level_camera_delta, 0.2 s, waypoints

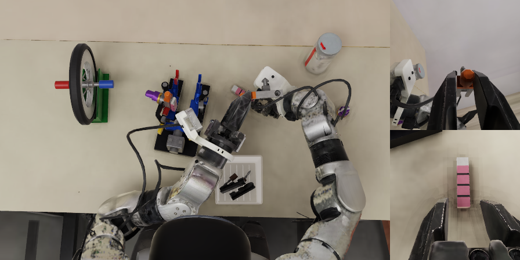R 136 915 303, -56 75 35, 54 2 84, 31. L 86 707 238, 50 -11 86, 19 -96 -23, 12. Camera 938, 0 97 25, 100 0 0

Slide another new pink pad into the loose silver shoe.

R498512501500499497501 L500500500500500500488
